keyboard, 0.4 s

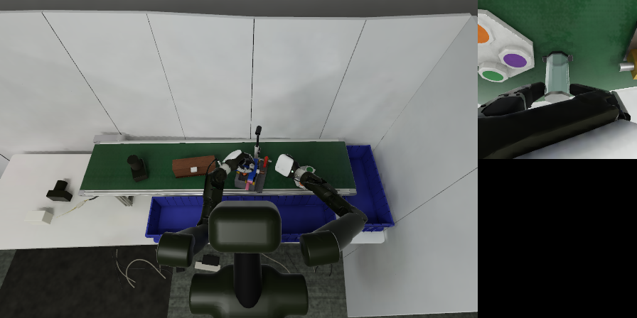R 224 1198 659, 27 78 56, -91 1 42, 28, tips -6 122 171, -8 169 176, -15 118 112, -34 121 109, -54 124 107. L 42 1145 623, 82 53 -20, 24 -1 97, 22, tips 5 130 166, 8 173 170, 20 125 109, 38 127 108, 58 129 106. Camera 1270, -2 86 51, 100 2 0

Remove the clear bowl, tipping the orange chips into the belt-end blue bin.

R> d3 f5 w20 x28 L> x21
